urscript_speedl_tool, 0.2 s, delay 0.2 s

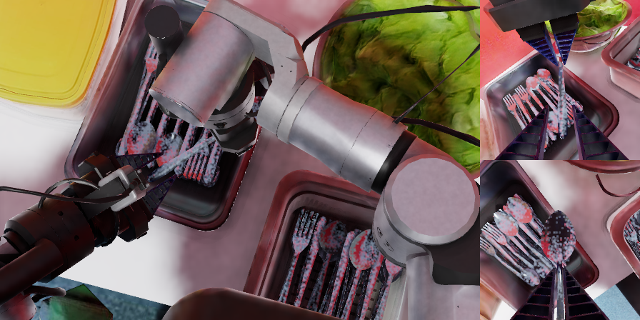R -20 964 250, 9 99 5, 55 -1 -84, 13. L -104 960 195, 68 46 56, 53 21 -82, 34. Camera 1130, 0 98 21, 100 0 0

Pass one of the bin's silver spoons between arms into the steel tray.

speedl(in_tool([0.000, 0.000, 0.000, 0.00, 0.00, 0.00]), a=5) # right
rq_move(255) # right
speedl(in_tool([0.005, 0.002, 0.035, 0.00, -0.01, 0.01]), a=5) # left
rq_move(201) # left
